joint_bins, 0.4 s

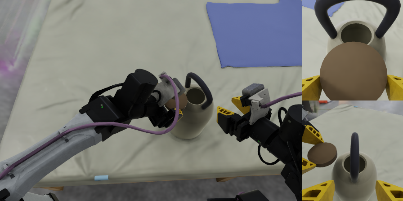R joints 13 43 58 -38 -15 -7, 245 -206 341, 80 46 -38, 50 -87 0, 47. L joints -48 93 83 -27 10 7, 293 -64 272, 40 -70 -59, -87 -49 0, 70. Camera 5 13 822, 47 -3 -88, -2 -100 2

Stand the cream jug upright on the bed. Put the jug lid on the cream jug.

128 128 128 128 128 128 130 121 157 159 127 123 124 173
